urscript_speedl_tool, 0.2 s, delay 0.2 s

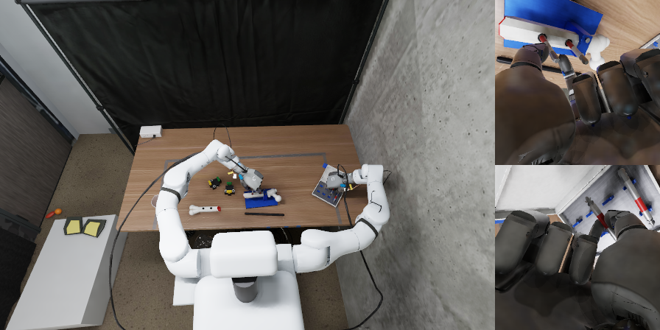R 477 1328 684, 31 93 20, 82 -15 -56, 5, tips -55 -157 227, -54 -168 228, -30 -144 134, -9 -147 131, 10 -154 123. L 15 1265 655, 5 97 24, 97 1 -25, 16, tips -58 155 221, -57 179 222, -30 153 127, -9 155 123, 10 161 115. Camera 1392, -1 84 54, 100 1 0

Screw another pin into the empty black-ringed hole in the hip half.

speedl(in_tool([0.000, 0.000, 0.000, 0.00, 0.00, 0.00]), a=5) # right
rq_move(248) # right
set_thumb([0.000, 0.000, 0.000]) # right
set_index([0.000, 0.000, 0.000]) # right
set_middle([0.000, 0.000, 0.000]) # right
set_ring([0.000, 0.000, 0.000]) # right
set_little([0.000, 0.000, 0.000]) # right
speedl(in_tool([-0.004, -0.003, -0.003, 0.16, 0.00, -0.71]), a=5) # left
rq_move(207) # left
set_thumb([0.000, 0.000, 0.000]) # left
set_index([0.000, 0.000, 0.000]) # left
set_middle([0.000, 0.000, 0.000]) # left
set_ring([0.000, 0.000, 0.000]) # left
set_little([0.000, 0.000, 0.000]) # left
